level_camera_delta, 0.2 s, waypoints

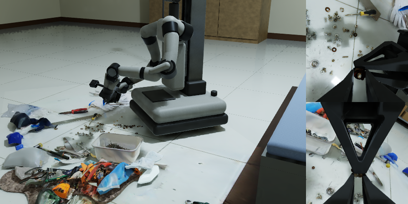R -273 679 1867, -33 24 -91, -88 -43 21, 11. L -269 658 1850, -22 78 59, 38 -48 79, 16. Base. Camera 879, 0 34 94, 100 0 0

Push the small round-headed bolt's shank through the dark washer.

R502502500500498500489 L500501499499500500494 B500500500
